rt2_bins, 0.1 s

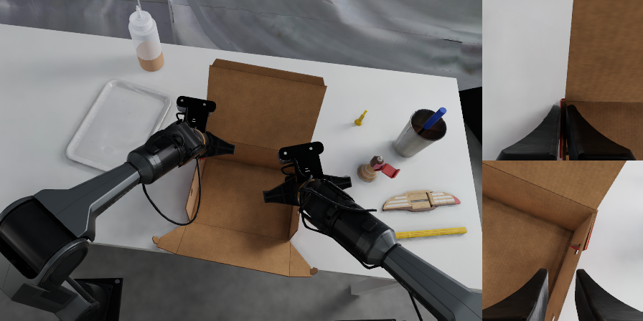R 287 -101 153, 50 5 -87, 30 -95 12, 21. L 369 123 106, 47 -3 -88, -4 -100 1, 5. Camera -2 14 851, 42 2 -91, 14 -99 5

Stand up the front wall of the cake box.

0 119 130 128 123 127 142 200 128 128 128 128 128 128 255
